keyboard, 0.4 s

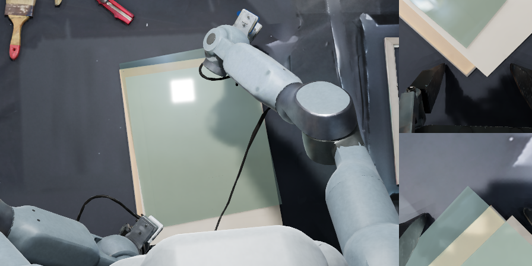R 114 1458 492, 19 94 29, 84 0 -54, 101. L -132 1449 0, 11 98 13, 78 0 -63, 71. Camera 1459, 0 98 18, 100 0 0

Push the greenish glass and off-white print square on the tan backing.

R> d1 r2 s17 k4 q1 j3 x4 L> d2 r1 w6 x1
